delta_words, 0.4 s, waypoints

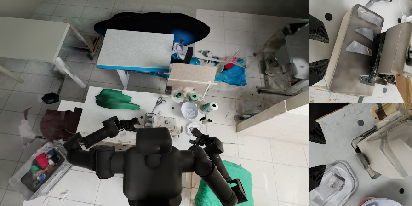R 314 1314 162, -27 94 22, 63 0 78, 42. L -139 1334 264, 53 84 10, 18 0 -98, 35. Camera 1451, -1 94 34, 100 1 0

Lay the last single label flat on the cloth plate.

R right 0 tipaway 0 open 1 L left 145 down 62 near 50 tipnear 1 ccw 16 tipleft 2 open 6
